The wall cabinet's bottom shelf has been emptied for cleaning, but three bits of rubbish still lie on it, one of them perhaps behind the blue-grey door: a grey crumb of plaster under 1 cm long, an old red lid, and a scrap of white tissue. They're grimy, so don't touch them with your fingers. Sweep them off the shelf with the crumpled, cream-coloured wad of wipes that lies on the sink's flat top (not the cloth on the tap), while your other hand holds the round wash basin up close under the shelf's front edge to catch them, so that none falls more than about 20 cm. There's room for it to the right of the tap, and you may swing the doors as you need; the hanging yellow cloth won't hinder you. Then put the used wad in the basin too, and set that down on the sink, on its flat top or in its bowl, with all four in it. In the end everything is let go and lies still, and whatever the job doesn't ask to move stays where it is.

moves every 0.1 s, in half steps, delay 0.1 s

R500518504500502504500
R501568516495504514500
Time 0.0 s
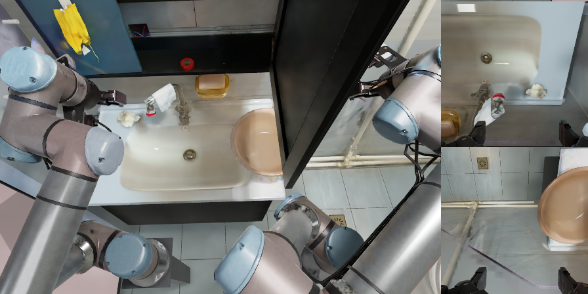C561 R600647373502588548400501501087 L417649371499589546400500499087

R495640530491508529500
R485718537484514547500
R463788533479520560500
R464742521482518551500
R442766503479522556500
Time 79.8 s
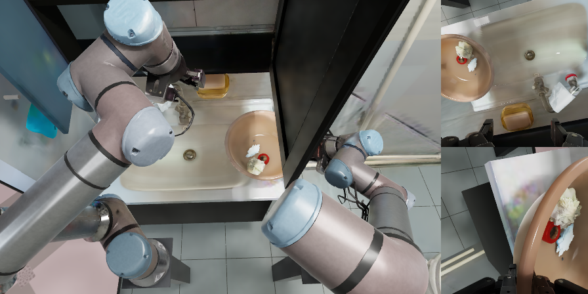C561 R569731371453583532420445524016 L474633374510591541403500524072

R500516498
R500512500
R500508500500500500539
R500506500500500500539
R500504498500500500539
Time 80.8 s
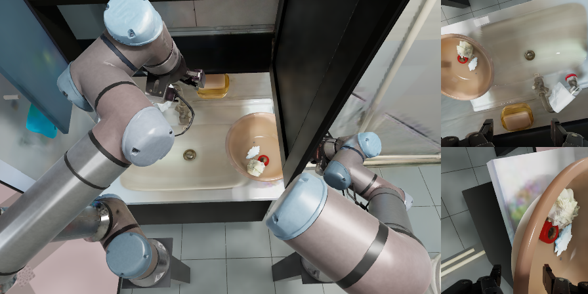C561 R569734371453583532420445524054 L474633374510591541403500524072

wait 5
R508484495
R517470489
R536434479
R551404468
R561374467
R565354468
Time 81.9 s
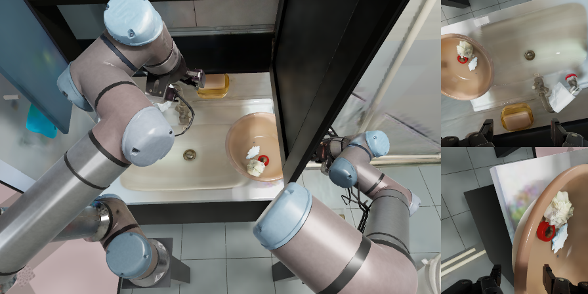C561 R572727369453583532420445524054 L474633374510591541403500524072

R560340475
R558334483
R545354488
R537376493
R524416496
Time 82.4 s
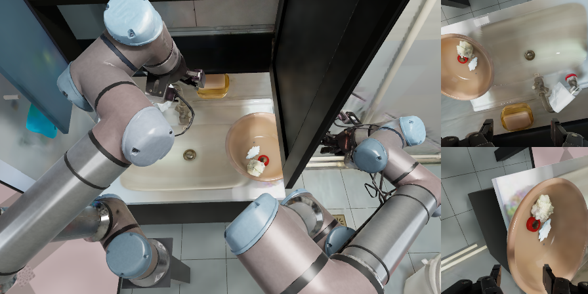C561 R581705366453582532420445524054 L474633374510591541403500524072

R516448497
R508472499
R504486498
R502492500
R502496500
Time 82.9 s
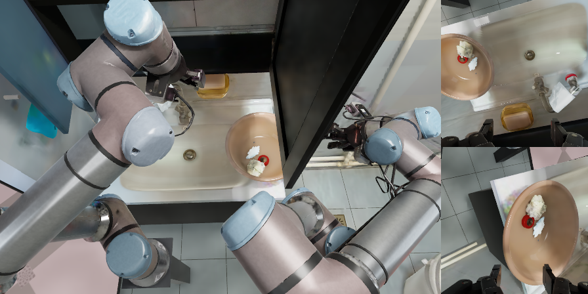C561 R584697365453582532420445524054 L474633374510591541403500524072

hold
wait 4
L488502501
L454510502500498498500
L403522502503496494500
L346538495505494492500
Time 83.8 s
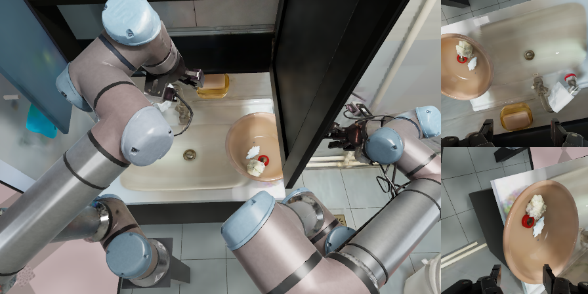C561 R584696365453583532420445524054 L472633374510591541403500524072

L297552482511492491500
L262566463515492489500
L310554465513494491500
L304562449519492494500
L309566433522492496500
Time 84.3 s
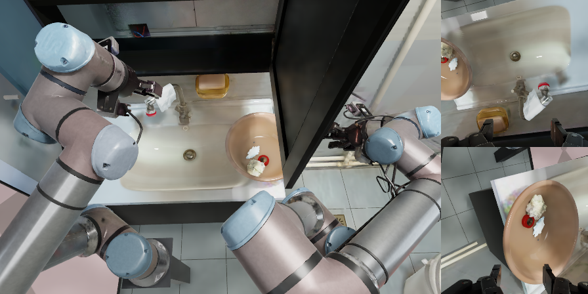C561 R584696365453583532420445524054 L444641372513588546402503520072

L307570417526492498500
L317572408526492502500
L345566412524492504500
L386552428520494504500
L428536450514496503500
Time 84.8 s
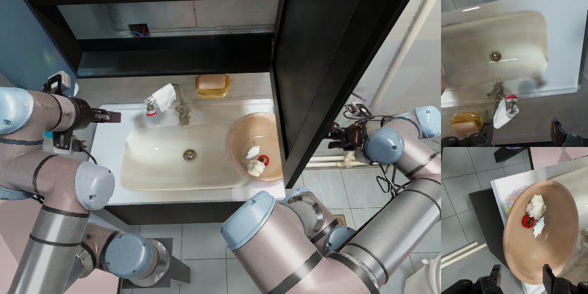C561 R584696365453583532420445524054 L417650361511582557401502517072

L460522470508498503500
L479512484
L491506491
L496504496
hold
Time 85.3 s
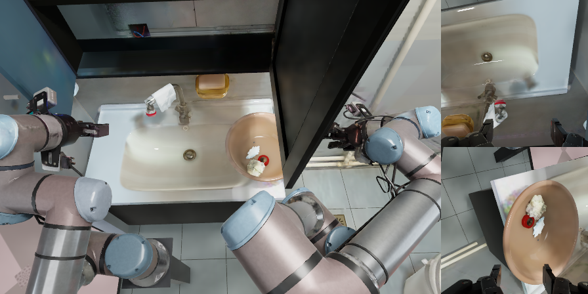C561 R584696365453583532420445524054 L410654356509579561401500515072

hold
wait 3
L493500493504504498500
L483500484508506499500
L478500480508508497500
L472502475510510497500
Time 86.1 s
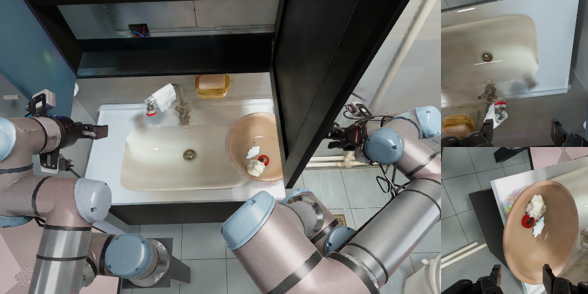C561 R584696365453583532420445524054 L409654355510578561401500517072

L468502473512512497500
L466502471512514497500
L465504469514514497500
L465502469514514497500
L465502469514514497500
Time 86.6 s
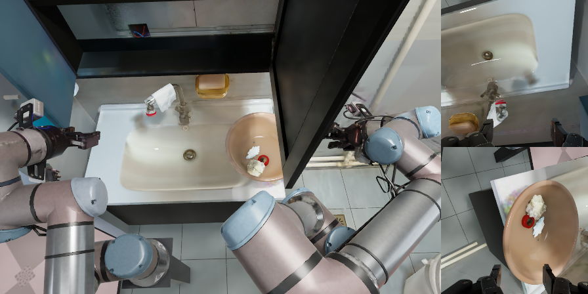C561 R584696365453583532420445524054 L404654351516574565403500523072

L472502475510510497500
L470502479510510497500
L465502483510510497500
L461502485512510497500
L457502484512510495500
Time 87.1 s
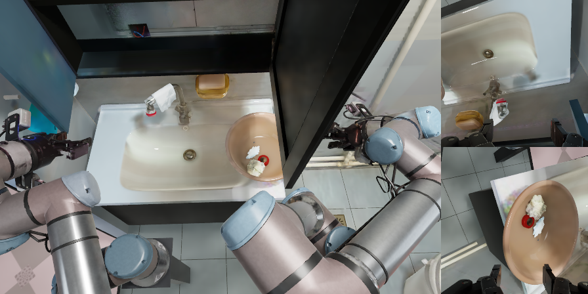C561 R584696365453583532420445524054 L400655347521570569404500529072

L455500484514510495500
L453500482514510495500
L457500484512510495500
L458498494512508497500
L457498504512508497500
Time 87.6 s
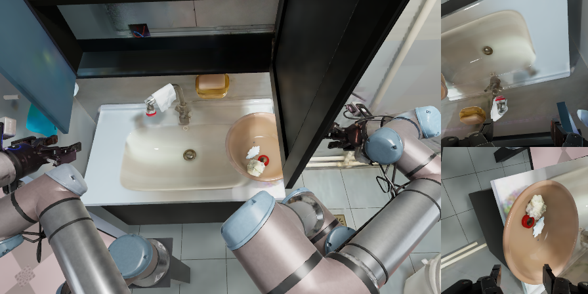C561 R584696365453583532420445524054 L393655344526564572406500534072

L457498514510508497500
L456498520510506497500
L465498529508506497500
L473498536506504499500
L482498543
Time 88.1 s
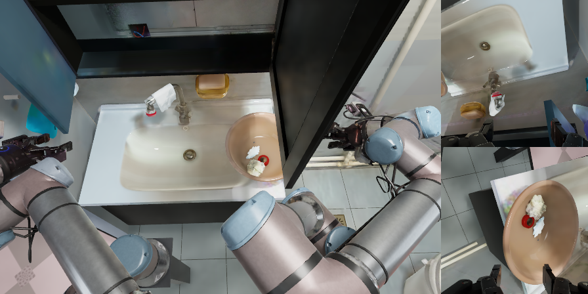C561 R584696365453583532420445524054 L387655346530560574407500537072

L486498547
L490498549
L492498549
L492498543
L500498542
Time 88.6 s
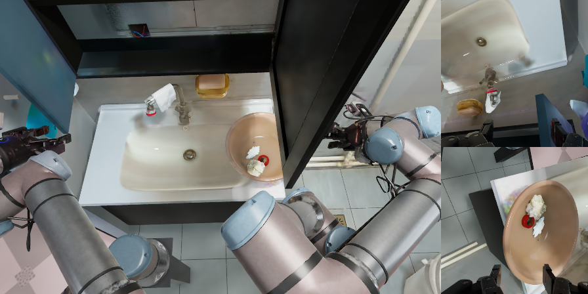C561 R584696365453583532420445524054 L385655353531559575408500538072

L508498543500498500500
L514498543
L517500540
L523502532500496498500
L532502525
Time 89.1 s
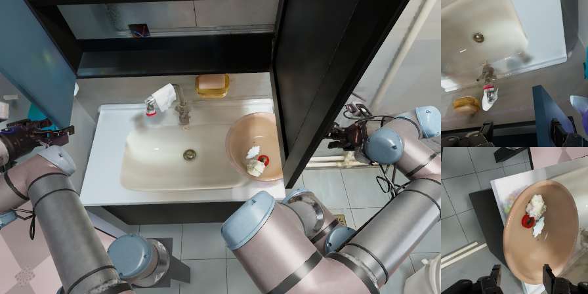C561 R584696365453583532420445524054 L386654359530559575407500538072

L538502519500494500500
L543500516
L545500514500494500500
L547500514500494500500
L545500514
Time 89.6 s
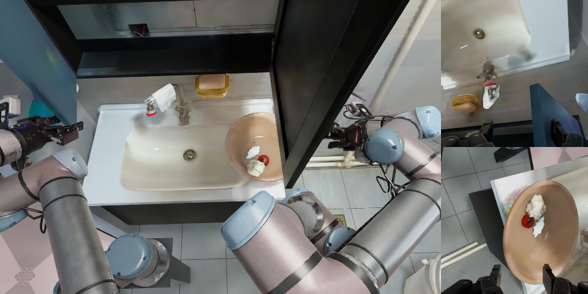C561 R584696365453583532420445524054 L392655362528559576406500535072

L545500516500494500500
L543500518500494500500
L542500520500492500500
L544500520500492500500
L544500522500492500500
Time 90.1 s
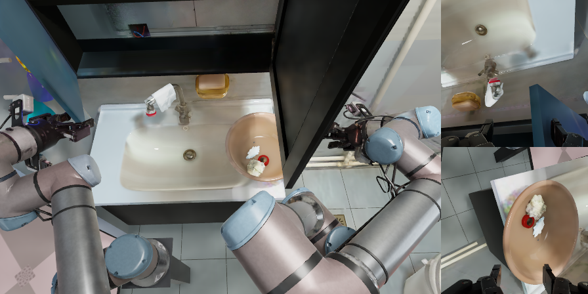C561 R584696365453583532420445524054 L399655364526559577405500532072

L544500522500492500500
L544500522500494500500
L540500520500494500500
L540500522500494500500
L538500523500494500500
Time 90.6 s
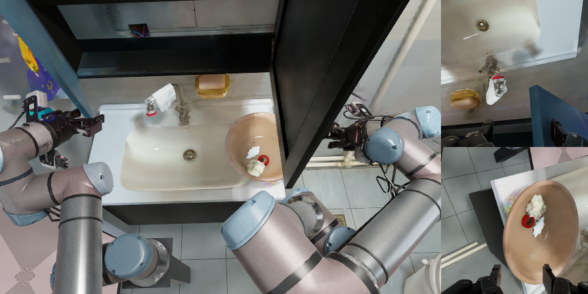C561 R584696365453583532420445524054 L405655367523559577404500529072

L540500528500492500500
L540498530500492500500
L540498530500492500500
L540498530500492498500
L540498530500492498500
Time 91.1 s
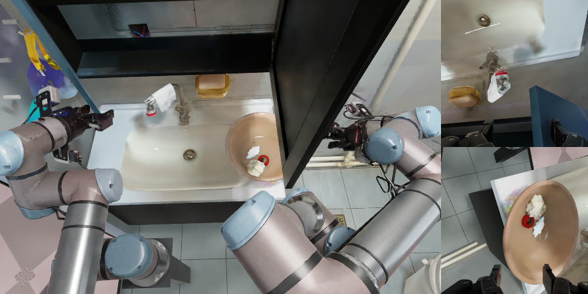C561 R584696365453583532420445524054 L411655371520559578403500525072

L536500527500494498500
L536500529500494500500
L533500531500494500500
L533500535500494500500
L533500537500494500500
